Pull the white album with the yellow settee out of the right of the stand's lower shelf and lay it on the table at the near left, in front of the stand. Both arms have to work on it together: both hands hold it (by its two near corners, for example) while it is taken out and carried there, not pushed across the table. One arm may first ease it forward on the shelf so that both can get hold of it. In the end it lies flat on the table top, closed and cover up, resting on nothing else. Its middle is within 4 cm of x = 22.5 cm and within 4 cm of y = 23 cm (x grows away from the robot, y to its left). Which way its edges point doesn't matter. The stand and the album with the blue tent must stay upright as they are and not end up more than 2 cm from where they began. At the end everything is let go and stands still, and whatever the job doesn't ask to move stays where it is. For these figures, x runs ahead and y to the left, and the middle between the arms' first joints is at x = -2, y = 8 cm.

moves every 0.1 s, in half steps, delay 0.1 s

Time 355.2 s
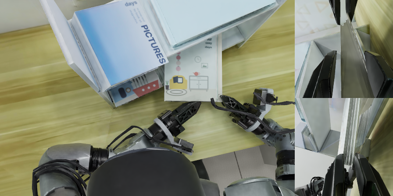C579 R548653281419476554491595529000e578634224 L535654277579507561477596519015e456640241

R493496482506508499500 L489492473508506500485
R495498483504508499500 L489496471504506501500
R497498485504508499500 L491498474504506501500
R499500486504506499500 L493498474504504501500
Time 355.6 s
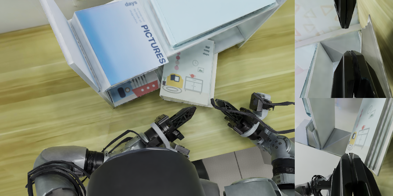C579 R545652278421473555491594533000e577635220 L533652274580504560478595523000e454639240

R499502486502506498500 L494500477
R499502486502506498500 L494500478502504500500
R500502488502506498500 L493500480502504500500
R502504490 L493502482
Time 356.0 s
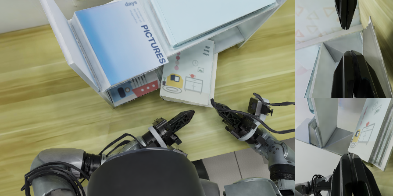C579 R544651276422471555491593536000e576635217 L532652272580504559477594525000e453639239

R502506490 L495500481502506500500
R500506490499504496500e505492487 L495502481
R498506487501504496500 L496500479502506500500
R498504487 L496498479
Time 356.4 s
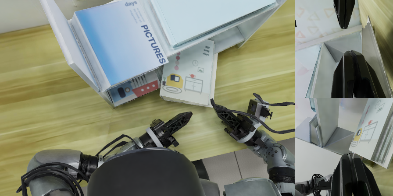C579 R544651275422471555492592537000e576635215 L531652271581503558478594527000e451638239

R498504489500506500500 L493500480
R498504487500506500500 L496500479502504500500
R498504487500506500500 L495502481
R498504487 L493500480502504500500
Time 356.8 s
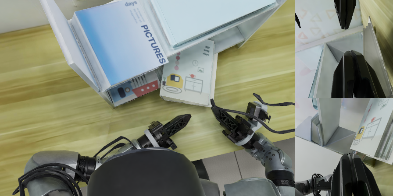C579 R543650273423469556491592539000e575635213 L530651269582502557478593529000e450638238

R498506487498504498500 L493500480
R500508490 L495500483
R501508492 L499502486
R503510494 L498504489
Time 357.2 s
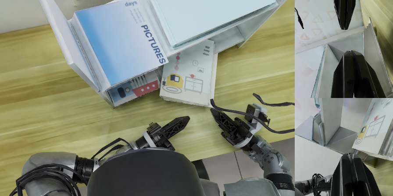C579 R542650272424468557491591540000e575635212 L529651268582502557478593530000e449637238

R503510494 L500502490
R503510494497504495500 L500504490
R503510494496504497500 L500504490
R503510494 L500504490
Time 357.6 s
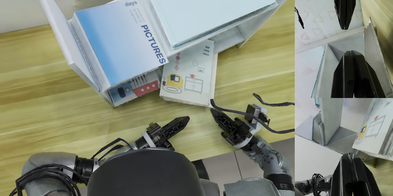C579 R542650272424468557492591540000e575635212 L529651268582501557478593530000e449637238

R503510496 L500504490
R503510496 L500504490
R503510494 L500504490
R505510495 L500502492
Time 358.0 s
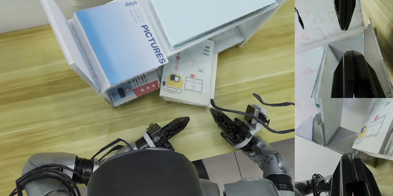C579 R542650272424468557491591540000e574635212 L529651267583502556478593529000e449638237

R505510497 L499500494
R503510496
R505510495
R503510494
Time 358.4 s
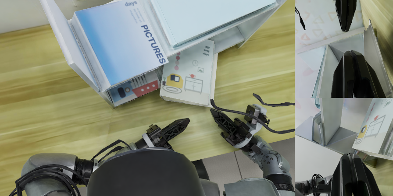C579 R542650272425468557491591540000e575635212 L529651267583501556478593530000e449637237

R503512494493500495514 L498504502498502500514
R501516494487496493508 L499506504494502501510
R497522493479492492517 L499512508488504500524
R496524491475490493512 L497512514484502501517
R496524491472490495522 L495514515482502501528
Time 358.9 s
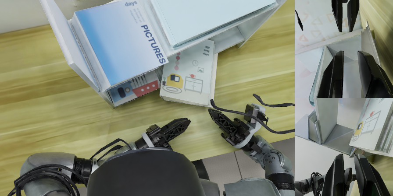C579 R541652272421475556493594533019e576634213 L529653267584505554478594525026e448636238

R496526489471490494515 L497512516482502501520
R496526491471488494521 L497512516482502501529
R496524491471488494515 L497512516480502500520
R497524495472490495519 L497512518480502498526
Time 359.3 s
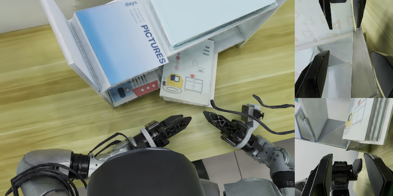C579 R539655271416485552494598518046e578632214 L528655269585512552477596516062e447635239

R498524500474492495512 L496510522482502499517
R498520512481496494507 L493508527488502500511
R500514522487498495500 L489506535492500500500
R501512527490500498500 L489502535
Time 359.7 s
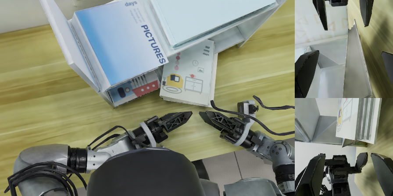C579 R538657273413492548495600508058e579632218 L527657273586516549478597508080e447633241

R503510517492502499500 L493500527
R504512513493502497500 L493500525
R505508515494502497500 L493500527498498500500
R505508519494502497500 L492498531
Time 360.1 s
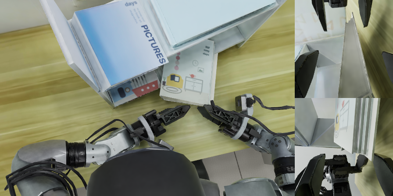C579 R537658276412493548495600506058e579633221 L526658276586517549477597507080e446631242

R505510519493502497500 L492498529
R503510515493502497500 L491498527
R505508515494502499500 L491498525498498500500
R506508513 L494496523
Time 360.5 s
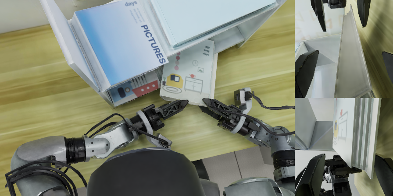C579 R537658279412494547496600504058e579634225 L526658279586517549477597506080e447630243

R506508513 L494496523
R504508509 L494496521
R504506509494502497500 L494494521
R506508511494502497500 L494494519
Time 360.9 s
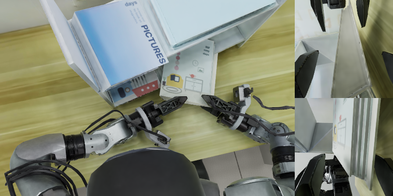C579 R536658281412495547496600503058e579634227 L525658281586518548477597505080e447629244

R506506511 L494494519498498498500
R506506511 L494494521
R505508507 L494494519
R504506509 L494494521
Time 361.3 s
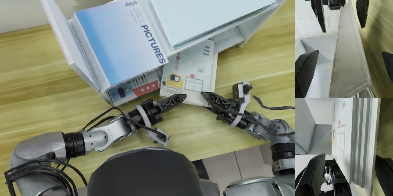C579 R536658283412495547496600503058e579634228 L525658282586518548477597504080e447629245

R506506511496502497500 L494494521
R506506511 L494492523
R506508511 L496492522
R504508509496502497500 L496492522
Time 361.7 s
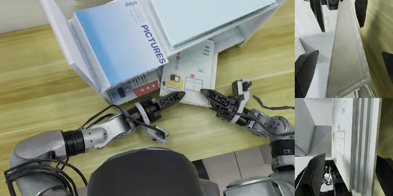C579 R536658285412495547496600502058e579635230 L524659284586519548477597504080e447628245

R505508507 L497492518
R506506503 L499492514
R508506501 L500490512
R508504501 L499490514
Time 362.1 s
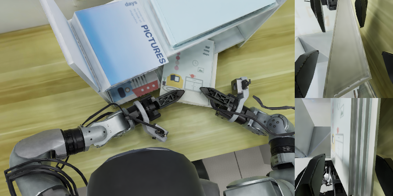C579 R536659286412496547496600502058e578635231 L524659284586519548477597504080e447628245

R508504501 L497492514
R508504501 L497492514
R506504501 L498492512
R506504501 L500490512
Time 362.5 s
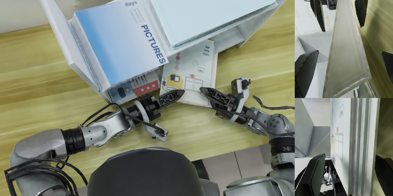C579 R536659286412496547496600501058e578635231 L524659284586519548476597504080e447628245

R508504501 L500490512
R506504501 L500490512
R506504501 L500490512
R506504501 L500490510
R506504501 L498494510
R506504501 L499496506
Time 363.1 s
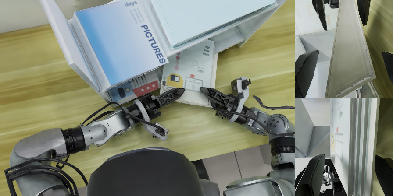C579 R536659286412496547497600501058e578635231 L524658285586518548477597504080e447628246

R506504501 L499498506
R506504501 L499498504
R506504501 L499498504
R506504501 L499496504
R506504501 L499496504
R506502501 L499498504
R504502501 L499498504
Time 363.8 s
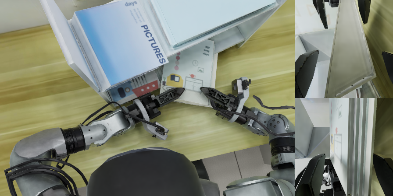C579 R536659286412497547497600501058e578635231 L524658285585518549477597504080e447628246

L499498504
L499496504
L499496504
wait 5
R502500500498500500482 L499498504500500500481
R500500500500500500482 L499496506500500500481
R500500500500500500460 L497498506500498500460
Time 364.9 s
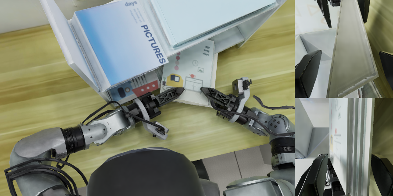C579 R537659286412497548497600501042e578635231 L524658286586518548478597504063e447628246

R498500498500500502460 L497498506500498500460
R498500498500500502471 L497498506500498500460
R498506498498498498481 L497500506500498502461
R498504498498498498481 L497500506500498502461
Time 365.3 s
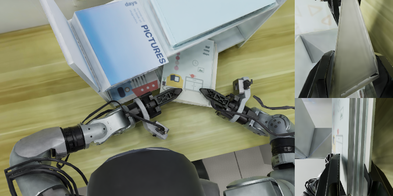C579 R537658286412496548496600501020e579635231 L524657286586517548478598504040e447628246

R498506498498498498481 L497500506500498500461
R498504498 L495500505
R498504498 L495500505
R498504498 L495500505
R498504498 L495500505
R498504498 L495500505
R498504498 L495500505
R498504498 L497500506
R498504498 L497500506
R498504498 L497500504
L497500504
L497500504
L497500504
L497500504
R501498494503500496490 L498496498504498499490
R502494488505500495490 L501492492509500498490
